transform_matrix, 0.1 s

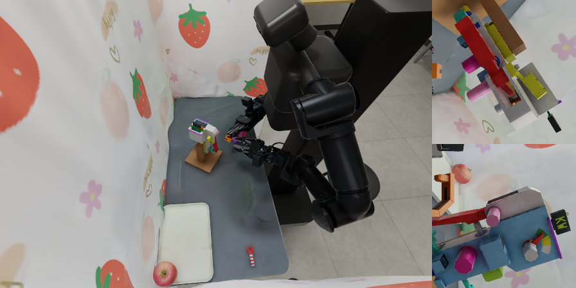R 185 -31 141, 78 62 -2, 58 -74 -34, 7. L 171 48 173, 78 -58 -21, -19 -54 82, 29. Camera 323 575 956, -5 -56 -83, -100 10 0
right matrix: 0.225 0.582 0.781 0.185 -0.256 -0.738 0.624 -0.031 0.940 -0.341 -0.017 0.141; gripper: 0.007
left matrix: 0.591 -0.186 0.785 0.171 0.603 -0.545 -0.583 0.048 0.536 0.818 -0.210 0.173; gripper: 0.029

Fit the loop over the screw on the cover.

right matrix: 0.221 0.594 0.773 0.182 -0.259 -0.729 0.634 -0.025 0.940 -0.340 -0.007 0.143; gripper: 0.000
left matrix: 0.591 -0.186 0.785 0.171 0.603 -0.544 -0.583 0.048 0.535 0.818 -0.209 0.173; gripper: 0.028
